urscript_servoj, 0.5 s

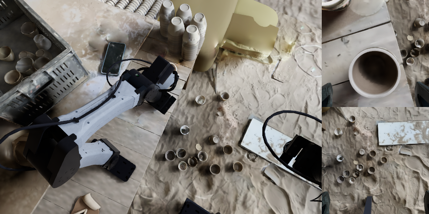R joints -14 77 98 -84 -5 -12, 272 -260 291, 46 -2 -89, -1 -100 1, 98. L joints -9 77 53 -47 -1 0, 284 168 88, 32 -4 -94, -15 -99 -1, 89. Camera 48 13 785, 28 17 -94, 53 -85 0
servoj([-0.2392, 1.3444, 1.7143, -1.4748, -0.0927, -0.2053]) # right
rq_move(0) # right
servoj([-0.1514, 1.3370, 0.9229, -0.8216, -0.0098, -0.0028]) # left
rq_move(24) # left

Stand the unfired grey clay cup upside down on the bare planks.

servoj([-0.1506, 1.3765, 0.7956, -0.6197, -0.0093, -0.0022]) # left
rq_move(50) # left
